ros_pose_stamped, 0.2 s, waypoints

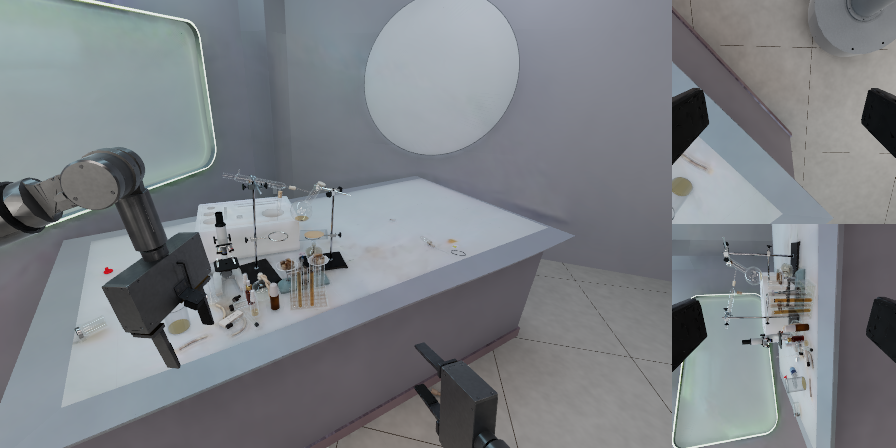R 519 -170 218, 92 33 -20, -19 -7 -98, 94. L 470 272 338, -2 -14 -99, -98 19 0, 94. Base. Camera 49 4 779, 90 2 -44, 3 -100 1
right_pose: {position: {x: 0.5192, y: -0.1702, z: 0.2176}, orientation: {x: -0.636, y: 0.445, z: -0.365, w: 0.515}}
right_gripper: {position: 0.0937}
left_pose: {position: {x: 0.4696, y: 0.2722, z: 0.3381}, orientation: {x: 0.636, y: -0.768, z: 0.046, w: 0.054}}
left_gripper: {position: 0.0938}
base: {forward: 0.0000, left: 0.0000, turn_left: 0.000}

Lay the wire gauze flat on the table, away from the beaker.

left_pose: {position: {x: 0.4696, y: 0.2721, z: 0.3383}, orientation: {x: 0.637, y: -0.768, z: 0.047, w: 0.053}}
base: {forward: 0.0053, left: -0.0018, turn_left: 0.002}
